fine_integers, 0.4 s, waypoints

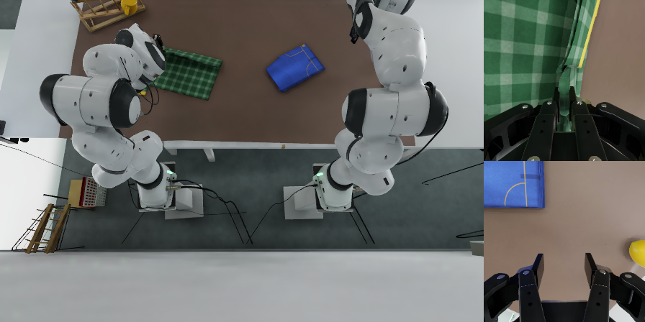R 504 -446 229, 0 0 -100, 54 -84 0, 51. L 540 378 69, 49 -10 -87, 86 -13 50, 12. Camera -237 15 1139, 25 0 -97, 1 -100 0
50373,-44623,22889,30113,8820,18,5062,54038,37808,6897,20451,17549,4475,1196

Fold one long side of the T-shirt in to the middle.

50354,-44636,22899,30114,8811,11,5096,52998,38432,7034,20580,17557,4703,37
